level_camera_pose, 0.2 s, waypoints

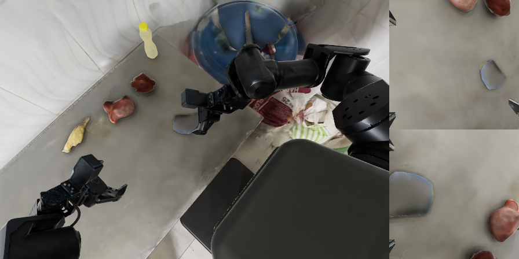R -8 697 225, -56 83 -3, -5 0 100, 102. L -249 643 23, 35 85 40, 75 0 -66, 100. Camera 763, 0 97 25, 100 0 0
R498674306444583497495500600102 L438661256535585540575500434100

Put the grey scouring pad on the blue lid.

R496677306444583497495500600102 L437661255535585540575500434100
